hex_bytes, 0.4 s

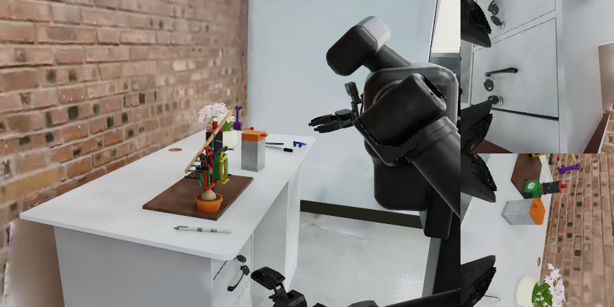R 298 284 1390, -97 26 -2, -2 0 100, 82. L 51 590 821, -63 14 76, -8 -99 12, 82. Camera 423, 0 27 96, 100 0 0

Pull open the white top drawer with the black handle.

8008008008008008000007CD7C48167F58017D2000
